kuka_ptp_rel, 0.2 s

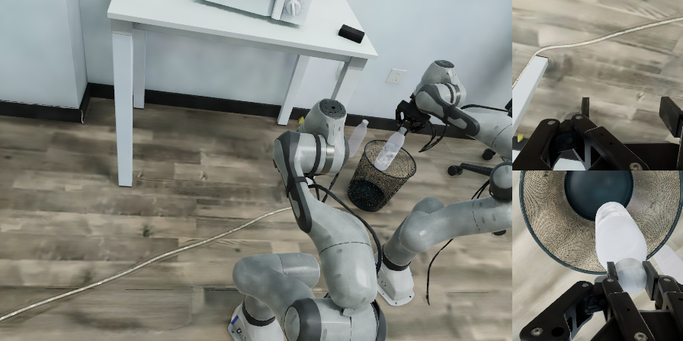R joints 27 -35 -41 -126 -28 100 62, 393 -510 392, 5 -10 -99, 91 43 0, 29. L joints -15 -63 -9 -144 -9 100 -11, 265 151 464, 30 -12 -95, 15 99 -8, 70. Camera -394 794 1301, 56 -44 -70, -42 -88 22

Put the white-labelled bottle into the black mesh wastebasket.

R: PTP_REL {A1 -1.67, A2 0.59, A3 -0.05, A4 -3.53, A5 0.04, A6 3.69, A7 -0.05}
R: GRIP(0.0)
L: GRIP(69.4)
